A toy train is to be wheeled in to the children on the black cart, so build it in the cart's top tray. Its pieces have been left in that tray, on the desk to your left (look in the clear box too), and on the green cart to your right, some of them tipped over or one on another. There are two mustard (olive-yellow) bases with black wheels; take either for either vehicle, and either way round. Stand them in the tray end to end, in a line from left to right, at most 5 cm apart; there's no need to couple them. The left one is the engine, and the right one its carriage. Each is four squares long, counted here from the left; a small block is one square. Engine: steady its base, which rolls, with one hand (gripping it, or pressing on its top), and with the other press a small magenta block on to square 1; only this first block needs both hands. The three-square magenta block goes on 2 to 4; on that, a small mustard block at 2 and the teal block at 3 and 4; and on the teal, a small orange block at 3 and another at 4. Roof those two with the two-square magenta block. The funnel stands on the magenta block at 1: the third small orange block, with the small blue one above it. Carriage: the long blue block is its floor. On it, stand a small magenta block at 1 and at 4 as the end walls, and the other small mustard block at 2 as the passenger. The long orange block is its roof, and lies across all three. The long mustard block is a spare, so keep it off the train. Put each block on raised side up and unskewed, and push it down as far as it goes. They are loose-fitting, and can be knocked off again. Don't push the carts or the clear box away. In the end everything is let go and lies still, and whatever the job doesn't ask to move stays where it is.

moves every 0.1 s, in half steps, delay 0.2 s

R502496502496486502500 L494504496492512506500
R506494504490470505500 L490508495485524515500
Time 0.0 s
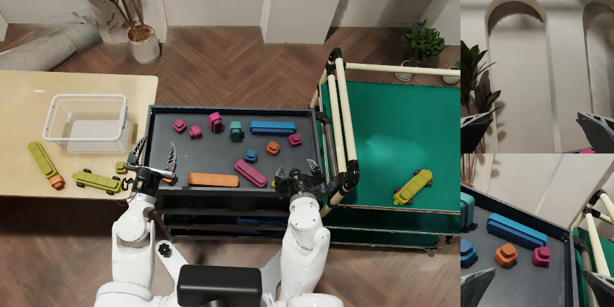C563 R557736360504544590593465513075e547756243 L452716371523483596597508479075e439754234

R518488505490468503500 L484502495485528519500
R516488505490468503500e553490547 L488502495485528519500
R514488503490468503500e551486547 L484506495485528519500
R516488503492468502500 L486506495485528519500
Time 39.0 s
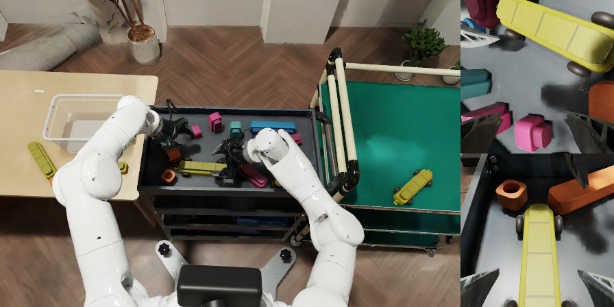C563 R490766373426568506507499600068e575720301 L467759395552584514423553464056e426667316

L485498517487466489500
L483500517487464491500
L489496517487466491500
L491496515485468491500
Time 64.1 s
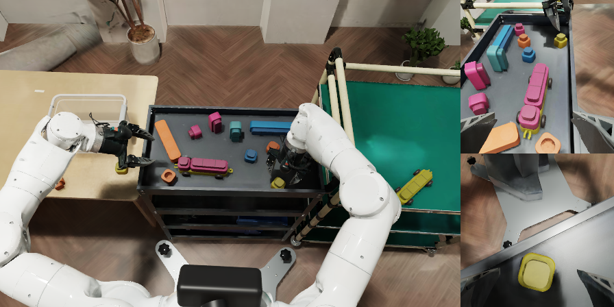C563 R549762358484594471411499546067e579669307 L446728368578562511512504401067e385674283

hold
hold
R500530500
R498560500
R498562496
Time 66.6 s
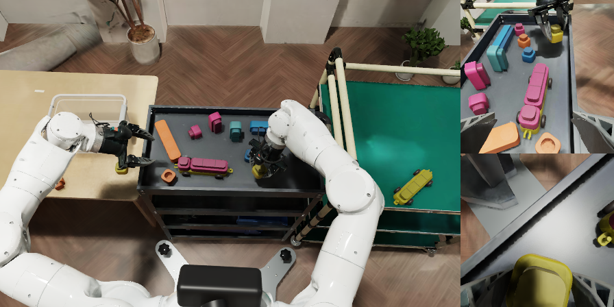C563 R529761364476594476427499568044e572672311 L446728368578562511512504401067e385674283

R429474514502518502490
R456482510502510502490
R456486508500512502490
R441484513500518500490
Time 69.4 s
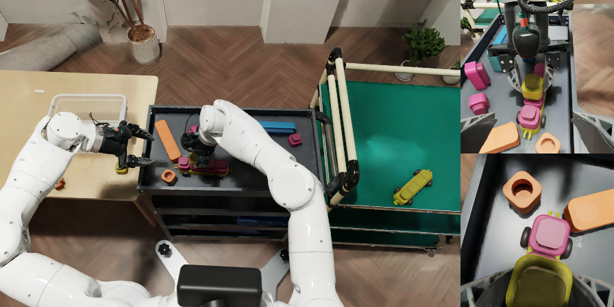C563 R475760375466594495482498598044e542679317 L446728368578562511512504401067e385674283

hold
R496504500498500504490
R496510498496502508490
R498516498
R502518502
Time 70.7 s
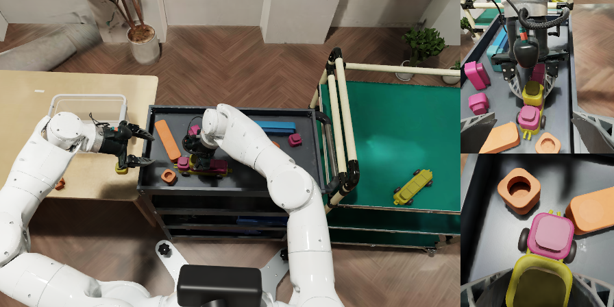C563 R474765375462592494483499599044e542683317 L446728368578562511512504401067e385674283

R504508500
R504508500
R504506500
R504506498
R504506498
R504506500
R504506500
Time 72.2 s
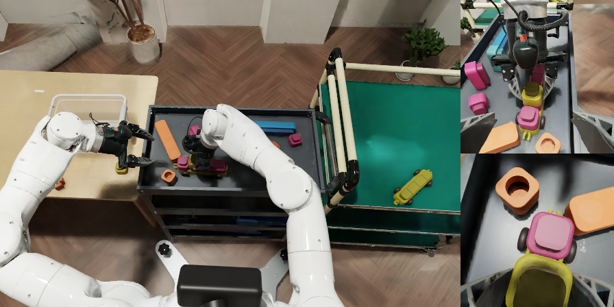C563 R474766375462592495483499599045e541683317 L446728368578562511512504401067e385674283

hold
hold
hold
hold
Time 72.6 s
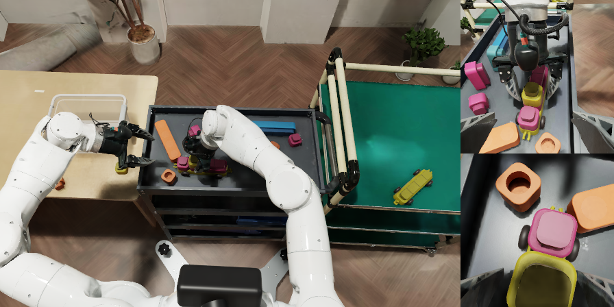C563 R474767375463593494483499599061e541683317 L446728368578562511512504401067e385674283

R502458500502498500500
R504420500502496498500
R510428505512486493500
R516462505519476487500
R527484509521472481500
R529488514521472481500
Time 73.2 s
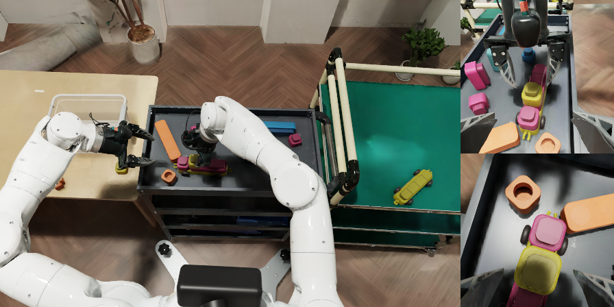C563 R476755375467595497476495597061e543675316 L446728368578562511512504401067e385674283

R529492516521472483500
R531494518521472483500e510486497
R533496522521474483500e512488497
R527496521519474485500
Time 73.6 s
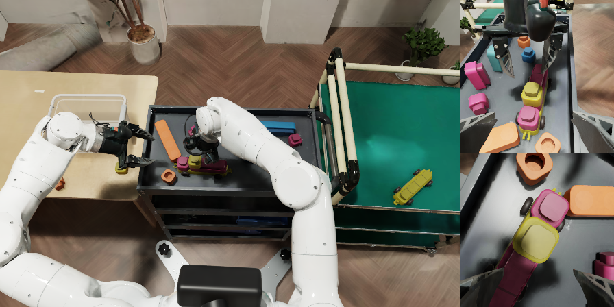C563 R483753379481598507455484588061e543669315 L446728368578562511512504401067e385674283

R531498522521472483500
R535498524521472481500
R533498524521474481500
R533500526521474483500
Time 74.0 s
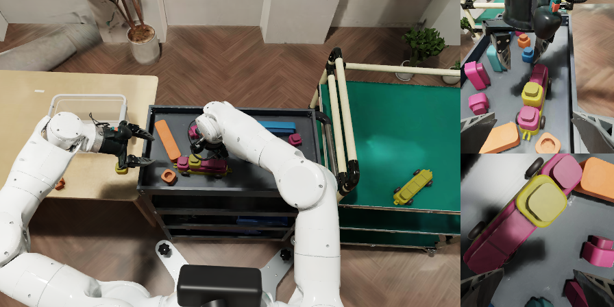C563 R489753384491598520436479574061e545666314 L446728368578562511512504401067e385674283

R533500526521472483500
R535500524521474483500
R533500524521474483500e520492497
R533502524519472481500e520496497
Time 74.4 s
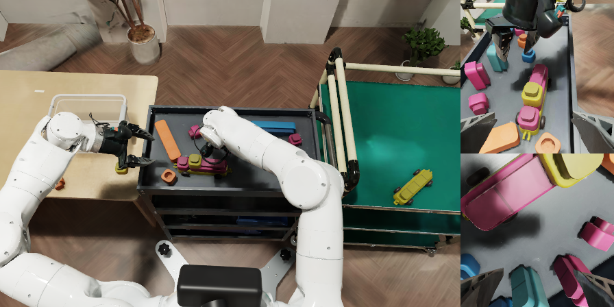C563 R496753390498594535420477556061e547662313 L446728368578562511512504401067e385674283

R527504523519472483500
R529504522521474483500
R531504522521474483500
R527504521519474483500
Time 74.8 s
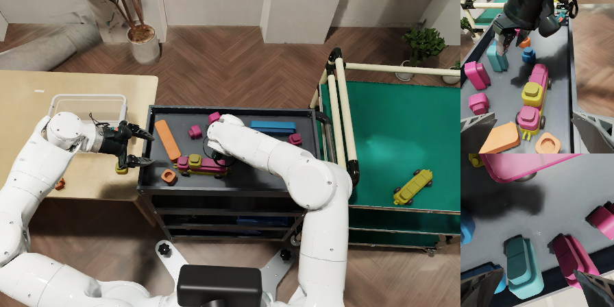C563 R503753396502587550408482534061e550660313 L446728368578562511512504401067e385674283

R519504511509486489500
R515504509510488491500
R513504513513484489500
R517508511511484489500
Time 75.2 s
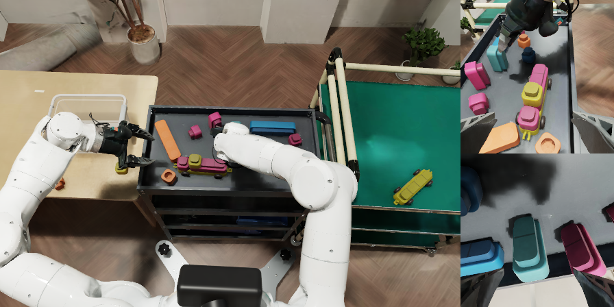C563 R507753400502580560402488518061e551659312 L446728368578562511512504401067e385674283

R508504508506490494500
R506504506506492496500
R504504508508490494500
R508508506508490494500
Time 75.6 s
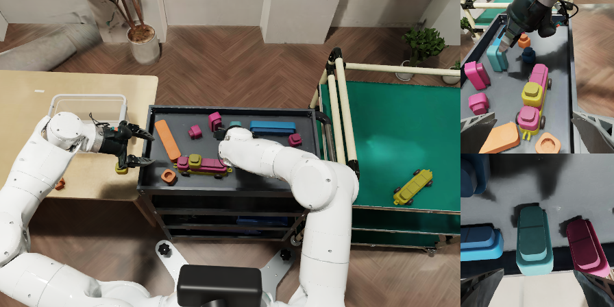C563 R509754403501575566401494508061e551659312 L446728368578562511512504401067e385674283

R504508506508488494500e508508502
R506510504508488492500
R504508500504494496500
R502506496
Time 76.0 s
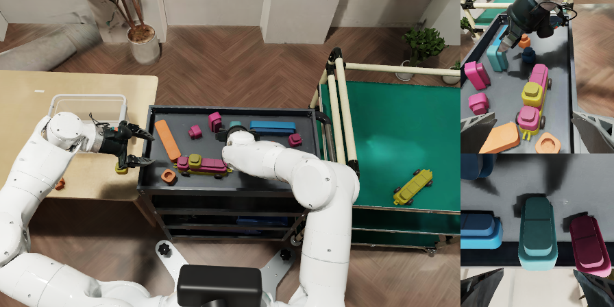C563 R511755405499570571400499500061e552659312 L446728368578562511512504401067e385674283

R498504498
R498504498
R498504498
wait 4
R499526514
R498554528
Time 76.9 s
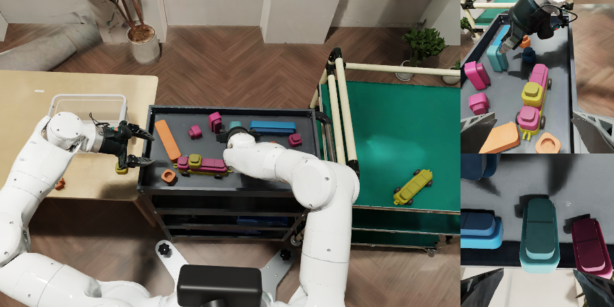C563 R511756404499570572400500498061e552661313 L446728368578562511512504401067e385674283

R501558526498502500500
R501550524
R502548528
R503540520
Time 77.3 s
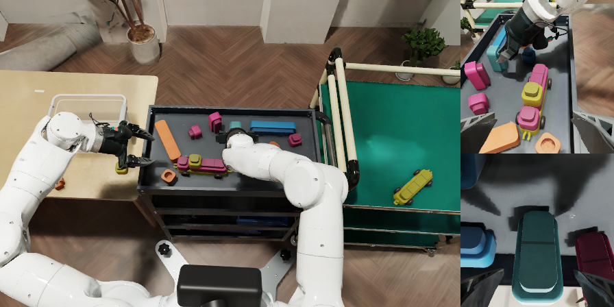C563 R510765409498570571400500498061e549668315 L446728368578562511512504401067e385674283

R505524512
R502508506500500500460
R500502502500500500460
R500498502500500500460
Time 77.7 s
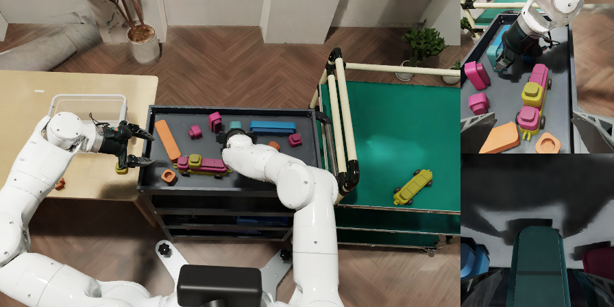C563 R510772412498570571400499498054e547675316 L446728368578562511512504401067e385674283

R500500502500500500460
R502500502500500500460
R500500500500500500460
R500472498498504502490
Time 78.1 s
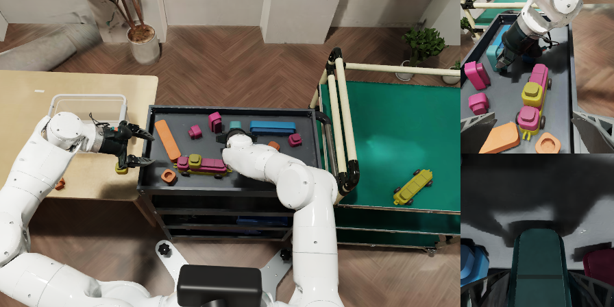C563 R510772412498570571400499498042e547675316 L446728368578562511512504401067e385674283

R500444496494506506490
R498444496489514517490e532472494
R499468490483520521490e532490496
R493482484479522523490
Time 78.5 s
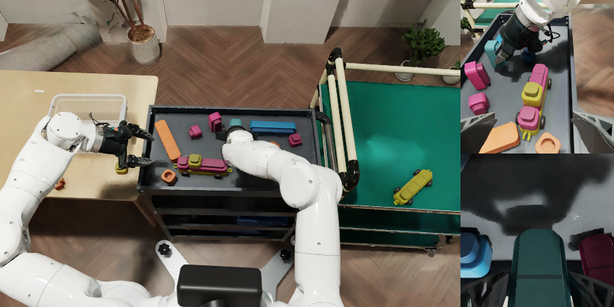C563 R510766412499573569400496502042e548672316 L446728368578562511512504401067e385674283

R491480484479522523490
R491476484481522525490
R491478484481522525490
R489480483481522523490
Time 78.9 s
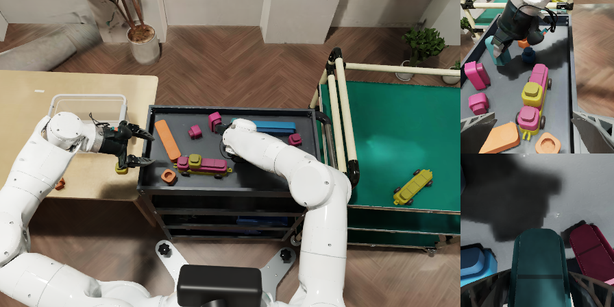C563 R509762408496582557404482519042e553670315 L446728368578562511512504401067e385674283

R487480483481522523490
R485482479481522523490
R487484479481522523490
R485486479479522523490
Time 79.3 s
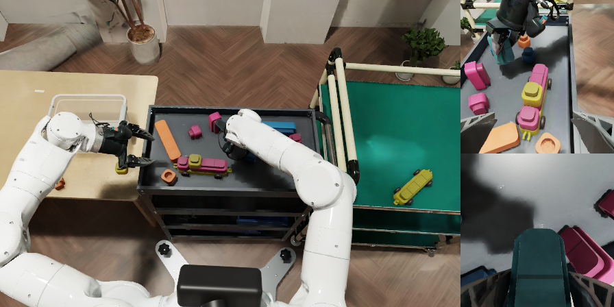C563 R507759403490588545412470538042e556670315 L446728368578562511512504401067e385674283

R487486479479524523490
R485486479479522523490
R485486479479522523490
R485486479481522523490e522518499
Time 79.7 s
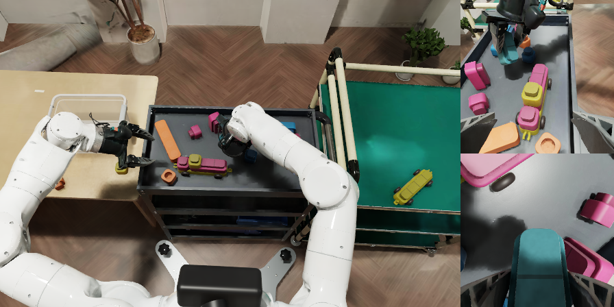C563 R504756398481592534426464557042e559671314 L446728368578562511512504401067e385674283

R485488477481522523490e526520499
R483490473479522525490
R483490473479522523490
R485492473479522523490
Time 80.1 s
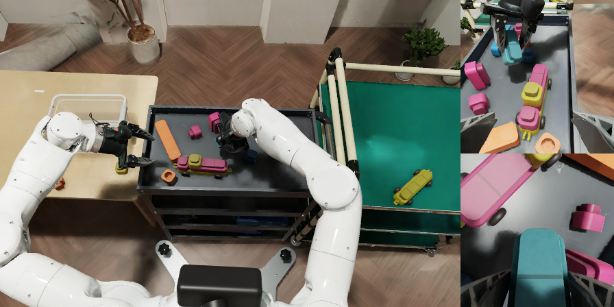C563 R501754393470592524443462573042e563674314 L446728368578562511512504401067e385674283

R483494473479522523490
R484496471477522523490
R482498469477520523490
R484502469479520523490
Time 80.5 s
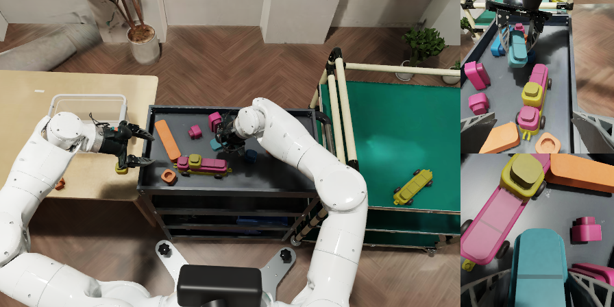C563 R497752388458589516462467587042e568676313 L446728368578562511512504401067e385674283

R482504469479522523490
R484506471479522523490
R484506471479520521490
R491504482487512513490
